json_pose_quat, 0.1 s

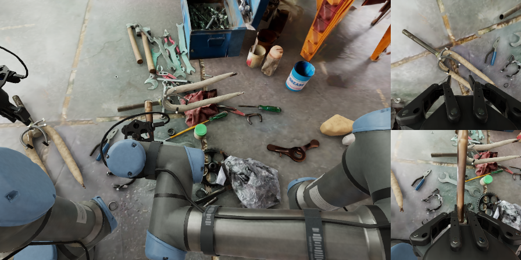R 291 105 178, 39 -2 -92, 15 -99 8, 19. L 427 570 181, -1 0 -100, -26 -97 1, 48. Camera 12 -6 880, 47 -4 -88, -2 -100 4
{"right": {"position": [0.291, 0.105, 0.178], "rotation": [0.026, 0.977, 0.080, 0.195], "gripper": 0.019}, "left": {"position": [0.427, 0.570, 0.181], "rotation": [0.002, 0.992, -0.129, -0.004], "gripper": 0.048}}

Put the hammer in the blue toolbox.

{"right": {"position": [0.415, 0.169, 0.203], "rotation": [-0.023, 0.975, 0.066, 0.210], "gripper": 0.000}, "left": {"position": [0.427, 0.571, 0.181]}}
